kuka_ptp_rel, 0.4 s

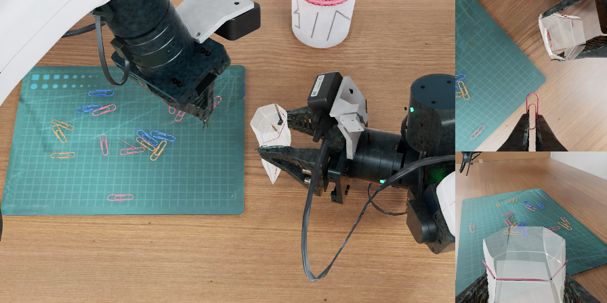R joints 13 123 40 63 -56 -15, 368 -15 70, 32 93 -19, 94 -33 -2, 48. L joints -21 113 100 -72 17 20, 357 66 150, -3 -31 -95, -64 -72 26, 7. Camera -22 7 715, 50 5 -87, 4 -100 -3

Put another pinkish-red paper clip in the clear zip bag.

R: GRIP(42.8)
L: PTP_REL {A1 -3.02, A2 -0.06, A3 -1.83, A4 6.18, A5 1.60, A6 -15.72}
L: GRIP(2.6)
